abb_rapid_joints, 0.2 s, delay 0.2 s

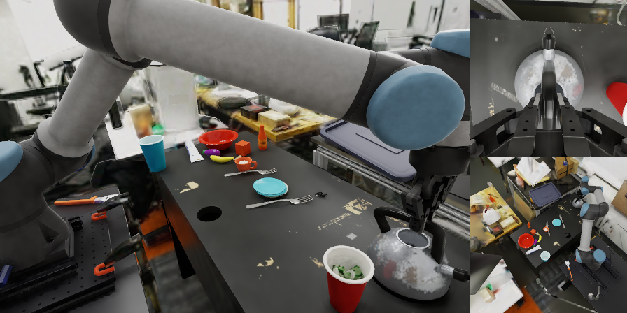R joints -225 -41 60 -109 -90 43, 652 -467 136, 0 0 -100, -100 -3 0, 17. Camera 206 -642 462, 42 80 -43, 87 -49 -9
MoveAbsJ [-225.2,-41.4,60.4,-109.2,-89.9,43.3], vmax, fine, tool0;
g_MoveTo 16.8;

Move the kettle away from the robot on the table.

MoveAbsJ [-224.5,-42.9,60.0,-106.8,-89.8,44.0], vmax, fine, tool0;
g_MoveTo 0.3;
